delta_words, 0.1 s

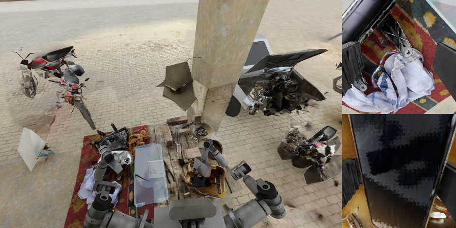R 202 1135 392, -18 79 -59, -48 46 75, 72. L -408 1047 440, 0 100 0, 78 0 -62, 72. Camera 1206, -1 72 70, 100 1 0

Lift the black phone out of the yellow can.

R left 2 down 5 near 3 tipaway 0 close 4 L right 0 tipaway 0
